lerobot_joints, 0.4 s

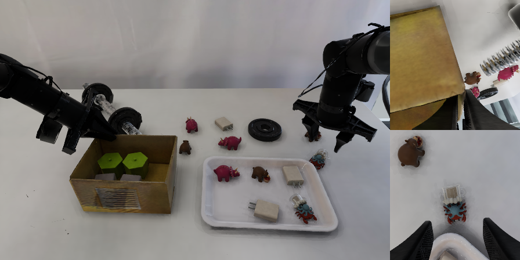R joints 3 121 -91 -9 57 56, 450 -310 82, 17 -20 -96, -73 -68 1, 50. L joints -1 126 -93 -52 67 -55, 458 184 95, 17 -66 -73, 96 -5 27, 6. Camera -8 -16 457, 80 1 -60, 0 -100 -1
{"right_j1.pos": 3.3, "right_j2.pos": 121.4, "right_j3.pos": -90.8, "right_j4.pos": -9.0, "right_j5.pos": 56.5, "right_j6.pos": 55.7, "right_grip.pos": 50, "left_j1.pos": -0.5, "left_j2.pos": 125.8, "left_j3.pos": -92.7, "left_j4.pos": -51.8, "left_j5.pos": 67.3, "left_j6.pos": -55.1, "left_grip.pos": 6}

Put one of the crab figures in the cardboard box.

{"right_j1.pos": 3.2, "right_j2.pos": 122.2, "right_j3.pos": -91.2, "right_j4.pos": -9.4, "right_j5.pos": 55.3, "right_j6.pos": 56.5, "right_grip.pos": 49, "left_j1.pos": -0.5, "left_j2.pos": 125.8, "left_j3.pos": -92.7, "left_j4.pos": -51.8, "left_j5.pos": 67.3, "left_j6.pos": -55.1, "left_grip.pos": 1}
